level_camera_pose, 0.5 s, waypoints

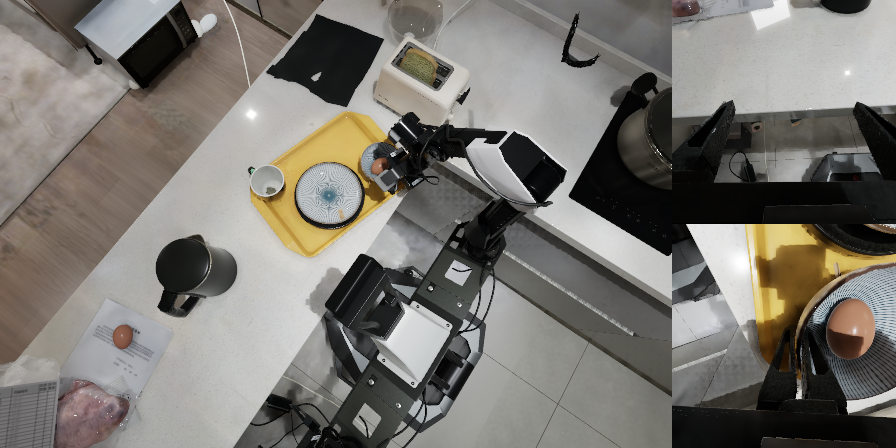R 158 853 320, -30 95 -2, -56 -16 81, 5. L -128 799 -282, -73 42 54, 61 3 79, 101. Camera 911, 0 98 22, 100 0 0
R539713330470595498444484581005 L468700179427542554561503579101

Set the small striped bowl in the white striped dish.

R539703330471596497443485581000
